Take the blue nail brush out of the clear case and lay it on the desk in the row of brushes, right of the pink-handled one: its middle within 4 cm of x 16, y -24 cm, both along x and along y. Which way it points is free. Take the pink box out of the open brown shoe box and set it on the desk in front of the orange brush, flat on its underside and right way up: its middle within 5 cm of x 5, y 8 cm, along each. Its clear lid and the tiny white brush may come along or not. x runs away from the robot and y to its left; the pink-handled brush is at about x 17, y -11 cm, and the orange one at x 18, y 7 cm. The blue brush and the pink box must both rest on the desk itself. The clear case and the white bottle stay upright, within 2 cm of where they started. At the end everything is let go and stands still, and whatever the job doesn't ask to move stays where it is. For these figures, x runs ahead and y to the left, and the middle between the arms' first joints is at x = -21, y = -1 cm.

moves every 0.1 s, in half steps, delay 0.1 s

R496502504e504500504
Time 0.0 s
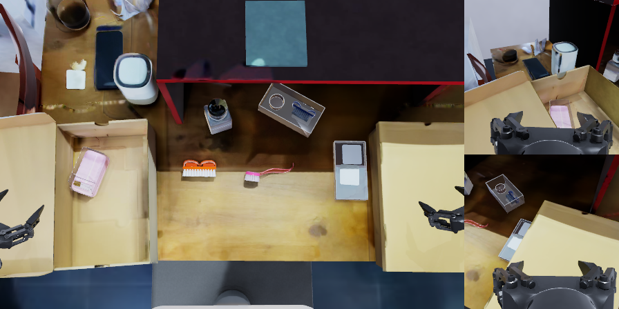C578 R614760284479583551593502536090e626668159 L391758285535557575592496461089e417734160

R485506515500496502500e511504517
R466514530502492506500e523508536
R449520546501490508500e536510557
R432528557499486508500e545512577
R415532568499482508500e549514598
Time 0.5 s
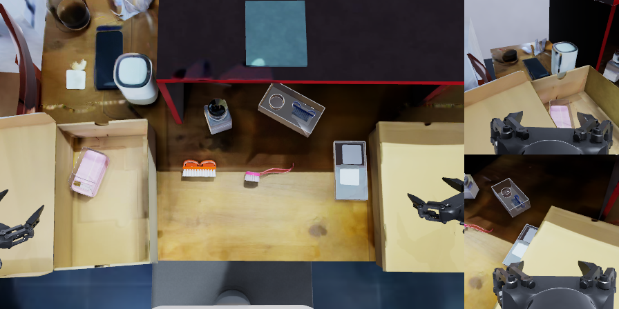C578 R607763291474582550592505540090e631669167 L391758285535557575592496461089e417734160

R403536571499480508500e548514614
R395540571500476506500e545510630
R387544568498476504500e538504645
R383548564496476502500e527498658
R384550556494474498500e514492667
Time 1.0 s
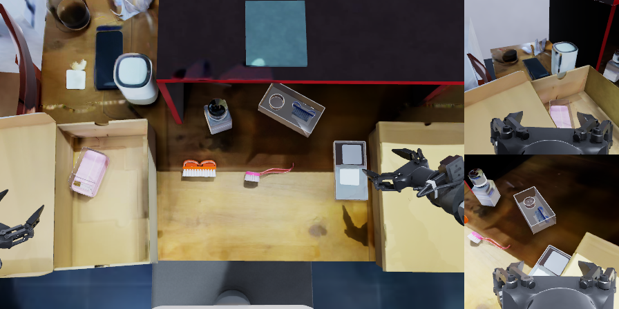C578 R583773308461581544584510554090e640671196 L391758285535557575592496461089e417734160

R390552550494474494500e498486672
R395556542495474490500e481480675
R413550544495476484500e463466672
R425544545499476480500e448462665
R439544542502476478500e435456654
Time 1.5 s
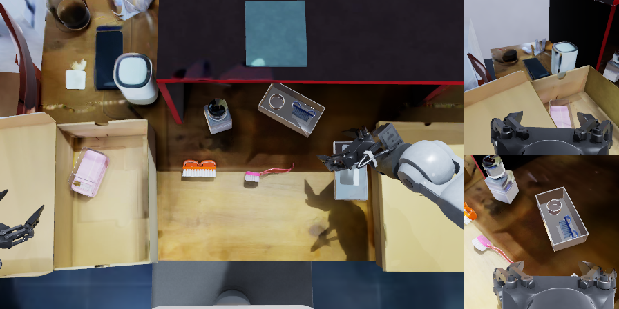C578 R559786320461586534573507568090e637667236 L391758285535557575592496461089e417734160

R455538541502480476500e424452639
R471530544504482472500e415452624
R481522547506482472500e410452608
R488516549508484475500e409454592
R494508550510486475500e414458576
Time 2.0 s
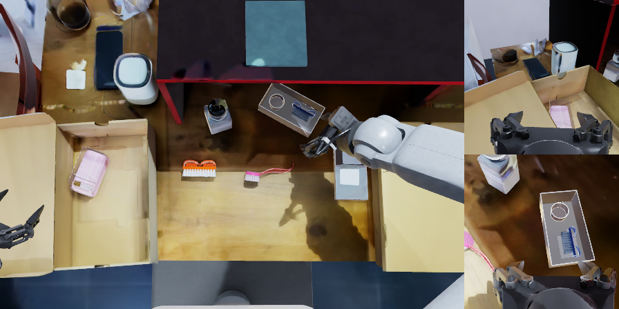C578 R552795330475592532562490578090e619656267 L391758285535557575592496461089e417734160

R499502546510488477500e424464559
R499496540509490483500e435470543
R500496532507494486500e452476531
R501496520505496492500e469486518
R499498508e487494507
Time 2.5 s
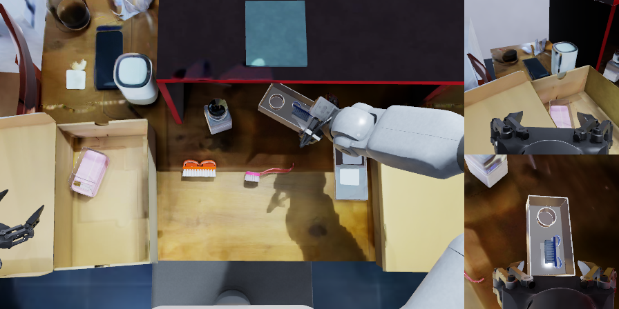C578 R552795340487592537554476581090e604649279 L391758285535557575592496461089e417734160

R502498502
R500498502
hold
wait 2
R502504502500500500460
R504508504500500500460
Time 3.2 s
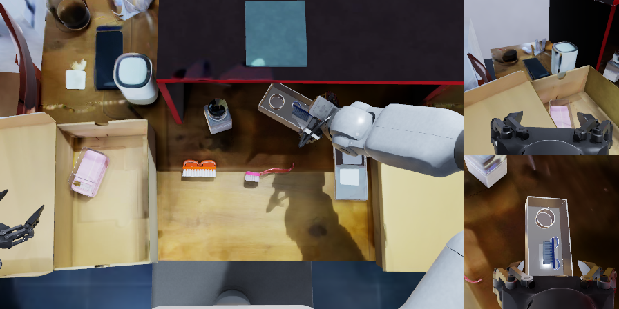C578 R552795340487592537553475581085e602648280 L391758285535557575592496461089e417734160

R506518506500498500461
R506524506500494500481
R506522502500494498492
R502520504
R496520506
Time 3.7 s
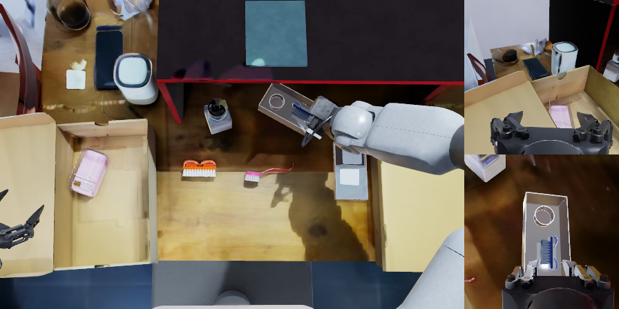C578 R553799342487592537551474582042e601651281 L391758285535557575592496461089e417734160

R495520508
R496518506
R496516506
R494514506
R494512504
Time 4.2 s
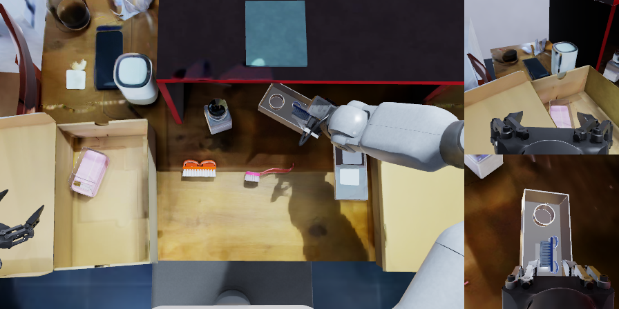C578 R552803344487592537550474582042e599654283 L391758285535557575592496461089e417734160

R496510504
R496510504
R496510504
R496510502
R496510502
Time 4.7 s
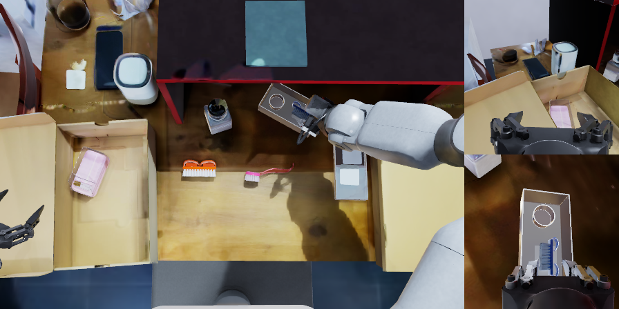C578 R552805345487592537550474582042e598656284 L391758285535557575592496461089e417734160

R496508502
R496508502
R496508502
R496510502
R496510504
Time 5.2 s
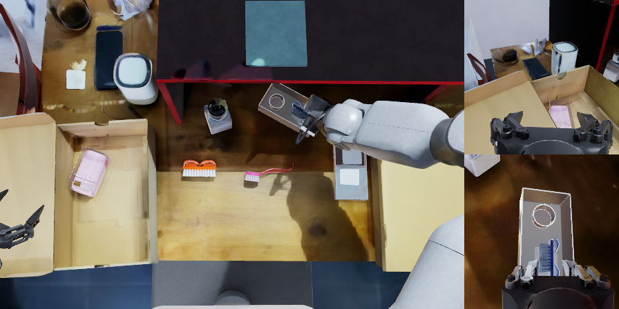C578 R551807346487592537550474582042e597657285 L391758285535557575592496461089e417734160

R496508504
R496508502
R496508502
R496506502
R498504500
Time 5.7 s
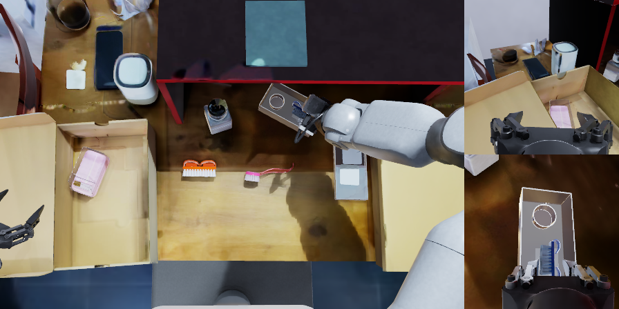C578 R551808347487592537550474582042e596659286 L391758285535557575592496461089e417734160

hold
hold
hold
R498502500498500502467
R500500500500500502467
R500498502500502500478
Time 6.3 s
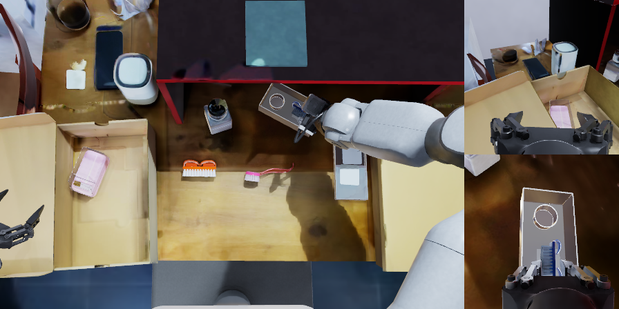C578 R550809347486592537550474583032e596659286 L391758285535557575592496461089e417734160

R500500498500502500478
R500500500500500500478
hold
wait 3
R498488494e506490494
R493456481506500502490e521468483
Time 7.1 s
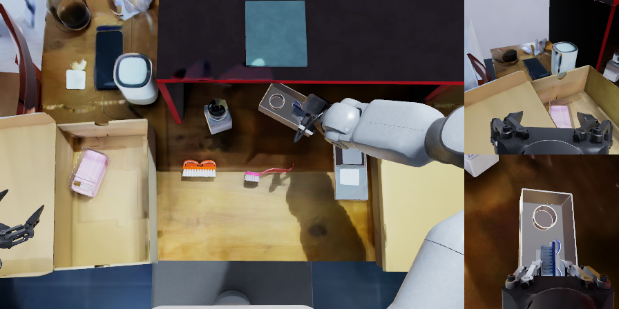C578 R550808346486592537551475582032e596658285 L391758285535557575592496461089e417734160

R484420467512500505490e539444467
R477402452512500507490e547434455
R472404450510500507490e544440453
R479430464508500507490e531458464
R489468485e515480483
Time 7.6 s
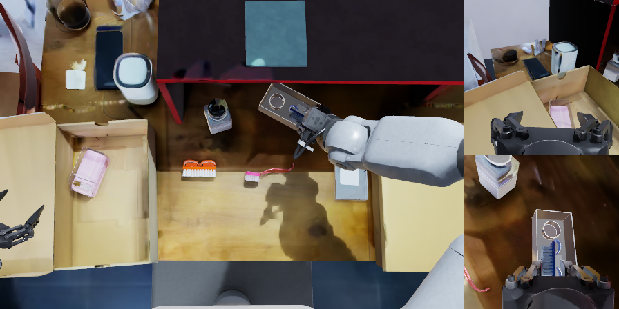C578 R545790337483588544551470580032e604647278 L391758285535557575592496461089e417734160

R502492496
hold
hold
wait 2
R527550438494498496490e510522501
R570634309485494489490e528568498
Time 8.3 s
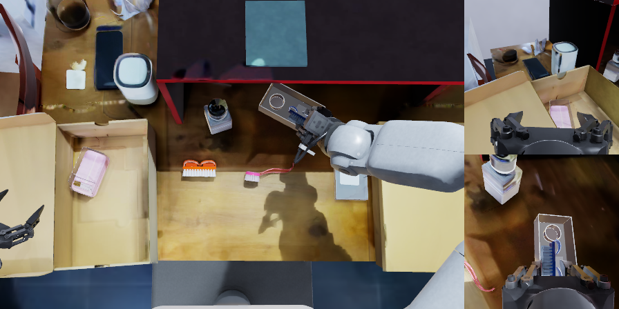C578 R546788335482587546551469580032e606646276 L391758285535557575592496461089e417734160

R559618326482496493490e524558498
R542590333480498497490e521550493
R517534429e510524497
R512526447492500499490
R500502496
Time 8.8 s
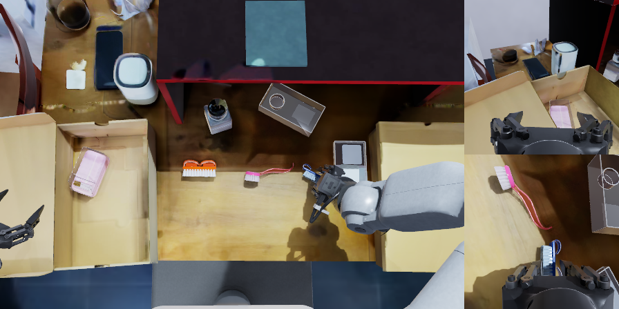C578 R556808303485592537547474584032e610656276 L391758285535557575592496461089e417734160

hold
hold
R500502500500500500517
R500502500500500500517
R500500500498500500514
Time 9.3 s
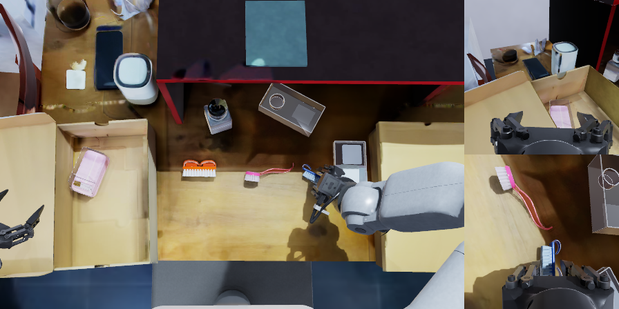C578 R556808303485592537547474584039e610657276 L391758285535557575592496461089e417734160

hold
hold
hold
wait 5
R506488496e511492489
R521460485500500498500e541474457
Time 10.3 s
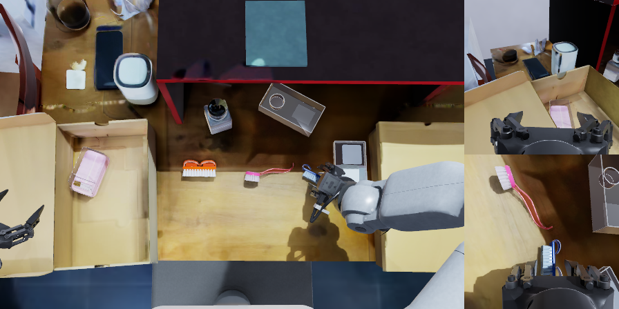C578 R556808303485592536547475585047e612656274 L391758285535557575592496461089e417734160

R530426472e572458417
R518408467e586458390
R500412472502504504500e578474389
R489438481504504506500e552490420
R490470493504502504500e525498460
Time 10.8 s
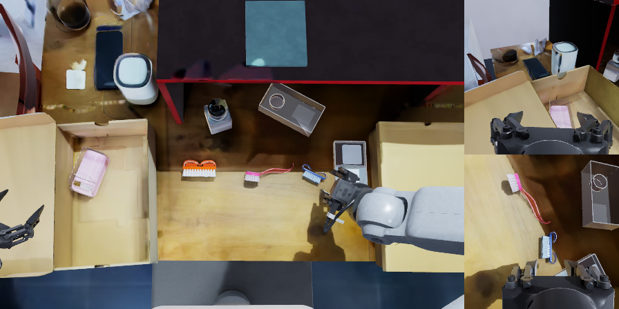C578 R560791296486592536546474585047e625648257 L391758285535557575592496461089e417734160

R498492496
hold
hold
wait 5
L502498504e492496501
L509494517500506498500e472488502
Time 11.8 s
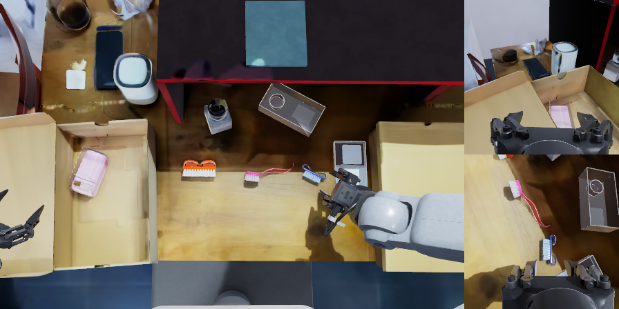C578 R560789295485592537547474585047e628648252 L391758285534557575592496461089e416733160

L522490532500512494500e441474508
L531490544499516492500e419460514
L539498547493520489500e400444521
L545506545487520487500e389432532
L547518540481518487500e389420540
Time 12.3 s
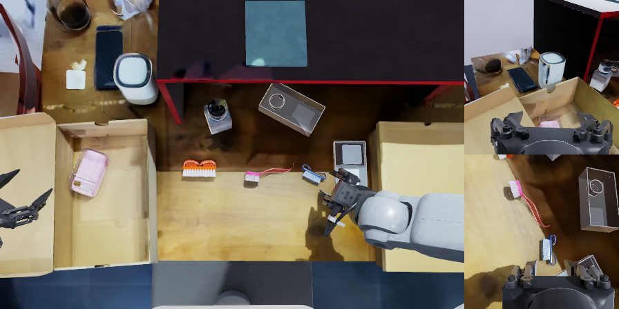C578 R560789295485592537547474585047e628648252 L399754295548554569586489449089e398724164

L548530532477516488500e394410550
L540542523473512490500e401406561
L531550512468510494500e413406568
L522556502466506496500e429410573
L512554497470502500500e443418568
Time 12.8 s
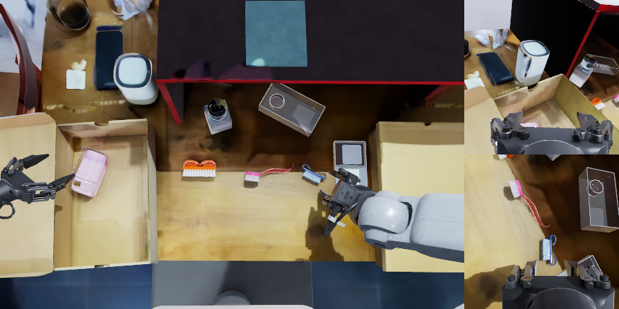C578 R560789295485592537547474585047e628648252 L410761303561561550577469445089e374702179

L503552492474502502500e459430561
L499542490478500502500e472448550
L494528494486498503500e486470529
L498514494494500502500e495488512
L500504496
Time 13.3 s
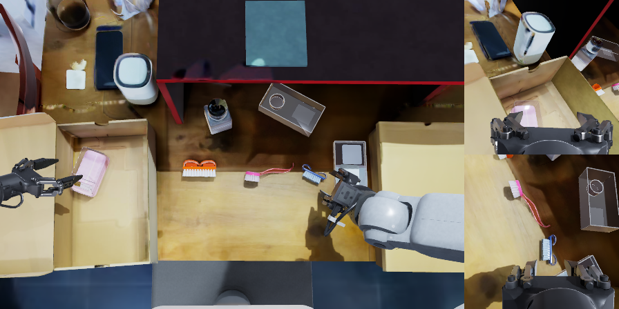C578 R560789295485592537547474585047e628648252 L411770302560570539578461451089e365688191

hold
hold
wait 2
L500500502e498494506
L504500506498502502500e493480520
L507502515494502504500e485462541
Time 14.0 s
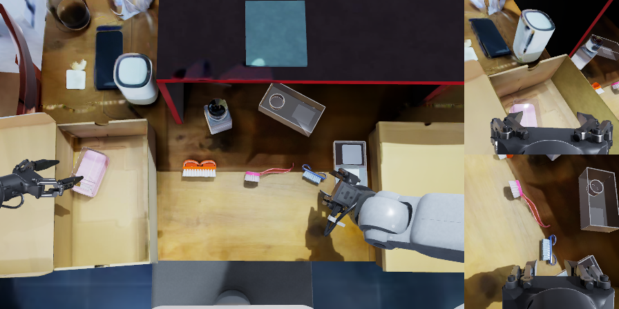C578 R560789295485592537547474585047e628648252 L411771302560570538577460451089e364686193

L511506519489502507500e482446561
L513512521487502511500e484432579
L517516521485504513500e489420595
L517524519481502515500e498412612
L517530521481500519500e513410625
